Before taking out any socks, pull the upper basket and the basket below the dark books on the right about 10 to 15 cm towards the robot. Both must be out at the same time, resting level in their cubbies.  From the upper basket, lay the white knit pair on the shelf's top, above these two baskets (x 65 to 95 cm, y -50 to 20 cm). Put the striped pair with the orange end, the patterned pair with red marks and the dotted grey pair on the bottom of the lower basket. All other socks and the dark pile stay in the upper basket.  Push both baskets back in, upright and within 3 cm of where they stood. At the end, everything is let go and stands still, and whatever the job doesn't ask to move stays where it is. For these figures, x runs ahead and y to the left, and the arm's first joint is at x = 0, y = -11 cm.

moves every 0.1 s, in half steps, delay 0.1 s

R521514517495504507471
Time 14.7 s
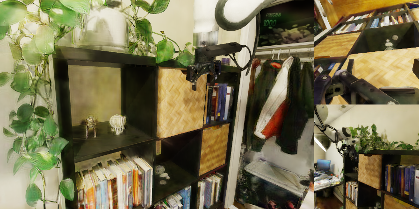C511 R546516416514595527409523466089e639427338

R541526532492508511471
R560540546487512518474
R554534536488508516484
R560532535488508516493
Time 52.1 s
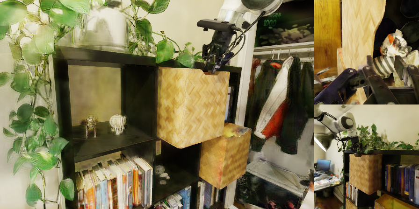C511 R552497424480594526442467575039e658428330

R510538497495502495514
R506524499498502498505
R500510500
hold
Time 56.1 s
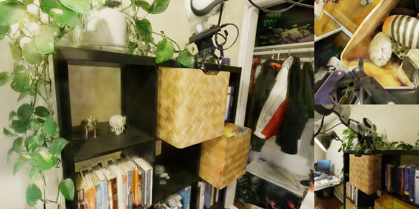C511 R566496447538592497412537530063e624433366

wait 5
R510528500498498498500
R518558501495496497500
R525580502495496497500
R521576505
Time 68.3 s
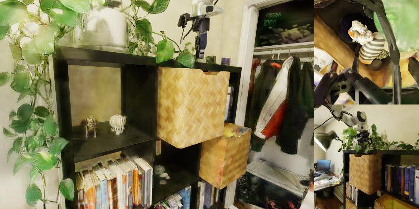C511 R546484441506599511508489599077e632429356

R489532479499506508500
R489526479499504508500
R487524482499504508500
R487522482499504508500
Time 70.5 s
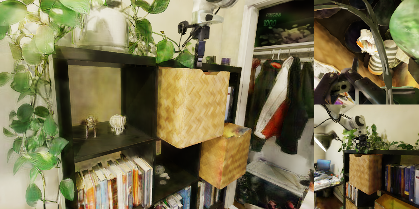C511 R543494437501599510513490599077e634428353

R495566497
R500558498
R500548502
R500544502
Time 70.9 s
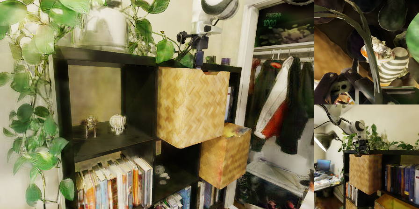C511 R542504436500600509515491598077e634428353

R501538504
R499532504
R499528504
R497524505
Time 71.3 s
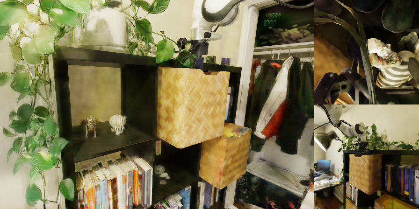C511 R543509436500600509515491598077e634428353

R497522505498500500500
R495522507
R495522507
R495516507
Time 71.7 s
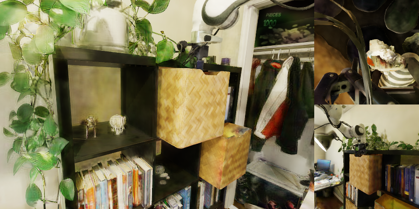C511 R543512435499600509516492598077e634428353

R495512507
R495506507
R493504507
R493504507
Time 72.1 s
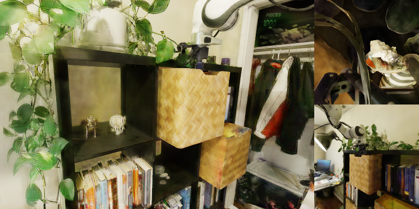C511 R543514435499600508516492598077e634428353

R493504507
R495504507
R495502507
R495500507
R495498505
R497496505
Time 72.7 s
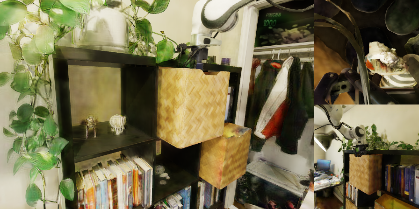C511 R543514436499600508516492598077e634428354

R498496502
hold
hold
hold
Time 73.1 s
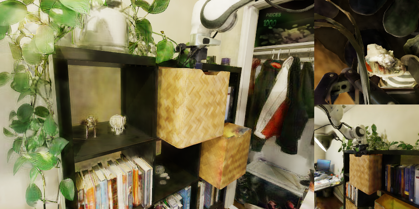C511 R542514437499600508516492598077e633428354

hold
R504500497
R504500497
R504500497
R504500497
R504500497
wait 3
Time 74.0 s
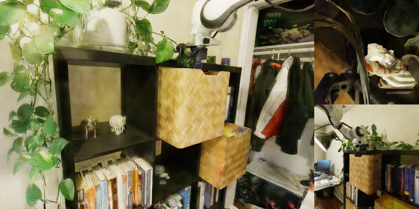C511 R542514436500600508515492599077e633429355

hold
R500500500500500502460
R500502500500500502460
R500502500500500502460
R500504500500500500460
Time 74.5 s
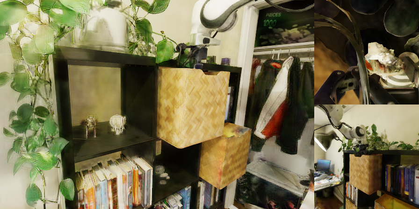C511 R542514436499600508515492599059e633428354

R502456500502500500460
R502408500502500500460
R502362500502508502460
R502336500503514504460
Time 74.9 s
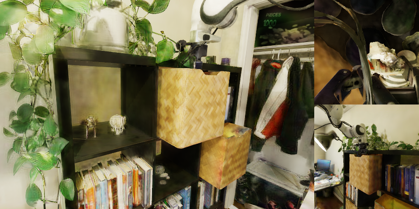C511 R542508437500600508515492598052e634428354

R528352514501524504490
R551380529501532506490
R569430542499532504490
R580468549499528504490
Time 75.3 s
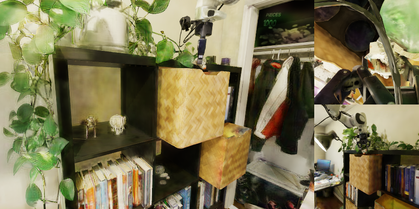C511 R547487439498600509524492597052e636428352

R582492550498524502490
R564500535500518502490
R565502531500516502490
R571502530500514502490
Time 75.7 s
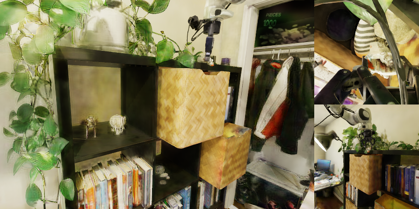C511 R557484447498600509533493594052e638428352

R582502534500516502490
R571502528500512502490
R571504528501512504490
R573504529501512504490
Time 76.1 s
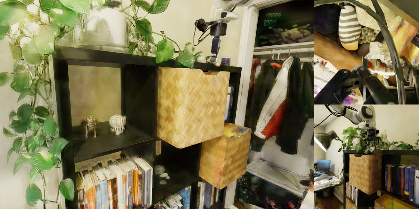C511 R567484453498600509540493591052e640427352

R580506534501514504490
R567506528501512504490
R567510530503512506490
R570514532503514506490
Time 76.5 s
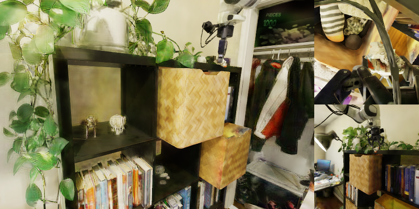C511 R578484459498600508546494589052e642427352

R576518537503516506490
R562516533503512506490
R560524535505514505490
R560530537505516505490
